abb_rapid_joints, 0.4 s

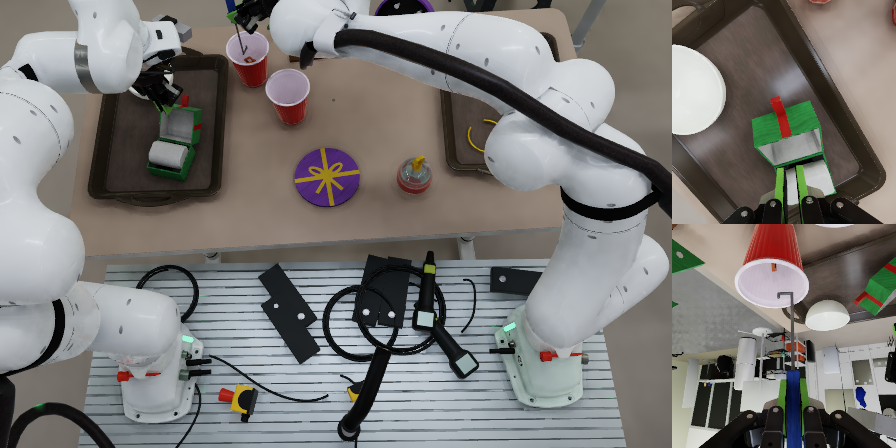R joints 30 25 17 -89 32 160 132, 599 191 244, 33 72 -62, -91 41 0, 14. L joints -11 -15 5 -137 -2 125 25, 464 359 136, 1 -2 -100, -48 -88 2, 12. Camera -223 25 1105, 38 -1 -93, -6 -100 -1
T_ROB_R: MoveAbsJ [29.8,24.7,17.4,-88.9,31.6,159.8,131.9], vmax, fine, tool0;
T_ROB_R: g_MoveTo 13.9;
T_ROB_L: MoveAbsJ [-11.3,-14.6,4.8,-137.2,-2.1,124.8,25.0], vmax, fine, tool0;
T_ROB_L: g_MoveTo 12.5;

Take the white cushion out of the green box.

T_ROB_R: g_MoveTo 0.0;
T_ROB_L: MoveAbsJ [-14.1,-17.9,12.4,-142.0,-6.4,126.1,59.0], vmax, fine, tool0;
T_ROB_L: g_MoveTo 42.4;
